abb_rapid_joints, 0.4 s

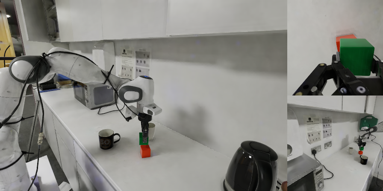R joints -5 17 -24 -103 8 118 7, 564 -280 111, 0 0 -100, 61 79 0, 50. Camera 87 -786 577, 64 70 -30, 74 -67 3
MoveAbsJ [-4.7,17.2,-24.1,-103.0,8.1,118.4,6.9], vmax, fine, tool0;
g_MoveTo 50.0;

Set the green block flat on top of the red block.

MoveAbsJ [-5.6,19.5,-23.6,-102.1,9.0,119.6,6.3], vmax, fine, tool0;
g_MoveTo 10.3;
